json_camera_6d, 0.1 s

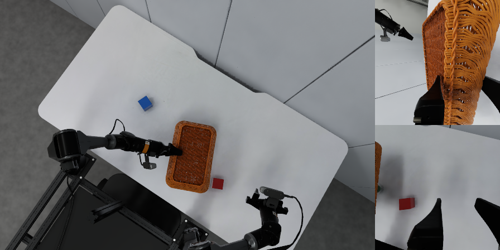R 312 279 1205, 15 -37 92, 96 27 -4, 65. L -52 119 1275, 88 26 41, -44 9 89, 76. Camera 1432, 0 -16 -99
{"right": {"position": [0.312, 0.279, 1.205], "rotation": [0.236, -0.890, -0.391, 0.961, 0.274, -0.045], "gripper": 0.065}, "left": {"position": [-0.052, 0.119, 1.275], "rotation": [-0.193, 0.962, -0.192, -0.443, 0.089, 0.892], "gripper": 0.076}}

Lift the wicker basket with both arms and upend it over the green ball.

{"right": {"position": [0.313, 0.280, 1.207], "rotation": [0.244, -0.887, -0.391, 0.958, 0.284, -0.047], "gripper": 0.066}, "left": {"position": [-0.065, 0.124, 1.295], "rotation": [-0.226, 0.961, -0.162, -0.489, 0.032, 0.872], "gripper": 0.036}}
